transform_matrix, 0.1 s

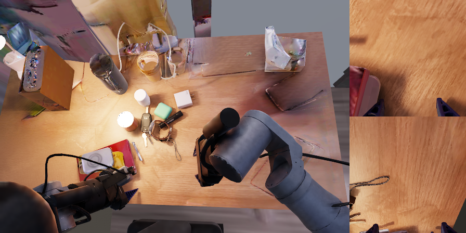R 222 -164 138, -3 28 -96, -99 -10 0, 53. L 171 51 17, 26 -45 -86, -85 -52 1, 45. Camera 150 -198 857, 28 13 -95, 3 -99 -13
right matrix: 0.101 -0.995 -0.025 0.222 -0.956 -0.104 0.276 -0.164 -0.277 -0.004 -0.961 0.138; gripper: 0.053
left matrix: 0.451 -0.854 0.259 0.171 -0.728 -0.520 -0.447 0.051 0.517 0.013 -0.856 0.017; gripper: 0.045

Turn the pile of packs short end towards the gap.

right matrix: 0.100 -0.995 -0.025 0.222 -0.956 -0.103 0.276 -0.164 -0.277 -0.004 -0.961 0.138; gripper: 0.054
left matrix: 0.538 -0.785 0.308 0.204 -0.681 -0.620 -0.390 0.052 0.496 0.000 -0.868 0.018
